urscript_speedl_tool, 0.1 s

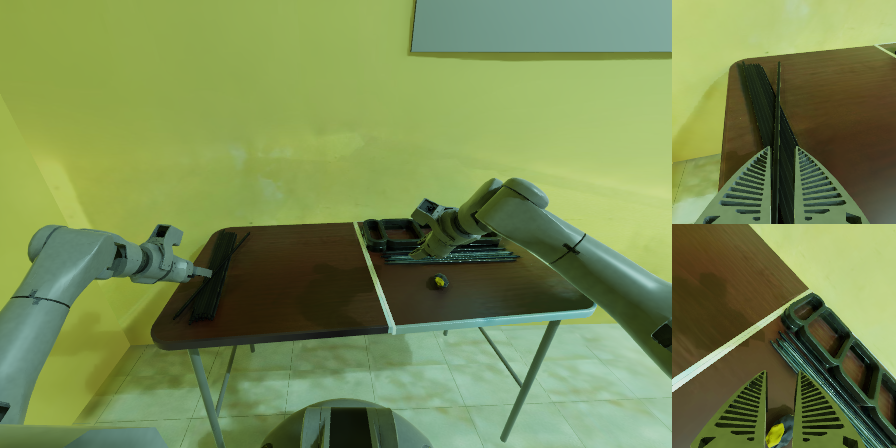R 239 434 673, -14 72 68, 63 -46 62, 38. L -397 498 646, 11 69 72, 99 0 -15, 28. Base. Camera 566, 0 46 89, 100 0 0

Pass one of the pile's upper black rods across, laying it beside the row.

speedl(in_tool([0.000, 0.000, 0.000, 0.00, 0.00, 0.00]), a=5) # right
rq_move(171) # right
speedl(in_tool([0.000, 0.000, 0.000, 0.00, 0.00, 0.00]), a=5) # left
rq_move(191) # left
set_base([0.047, -0.005, 0.00])
